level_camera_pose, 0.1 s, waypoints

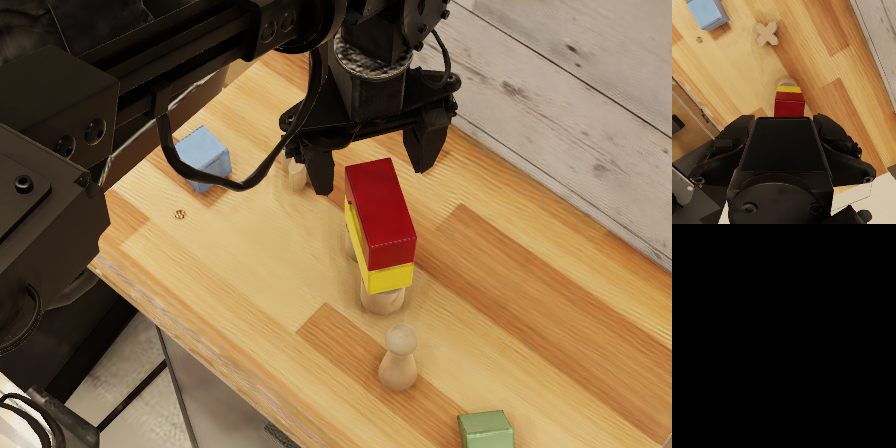R 19 517 351, -1 100 0, 95 1 30, 50. Camera 637, 0 86 51, 100 0 0
R505629338499600500595501530050

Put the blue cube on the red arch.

R491635351499600501585500552050
